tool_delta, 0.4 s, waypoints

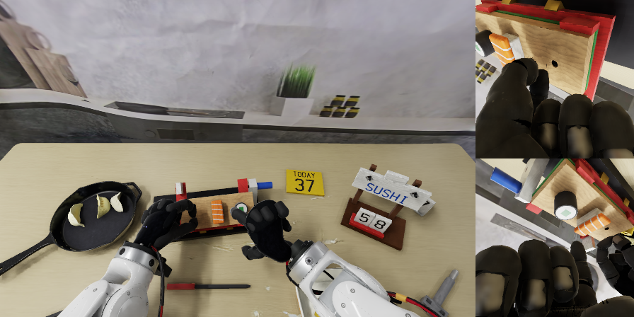R 17 513 284, -43 85 31, 31 46 -83, 62, tips -63 -124 188, -44 -203 192, -26 -129 97, -21 -133 86, 2 -125 79. L -99 523 323, 83 43 36, -35 -12 93, 0, tips -21 144 195, -7 145 184, -20 121 110, -9 124 99, 0 121 84. Camera 615, -1 72 70, 100 1 0

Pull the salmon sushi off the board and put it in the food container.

R469455530517498518507t497502500i497497500 L500500500i500501501
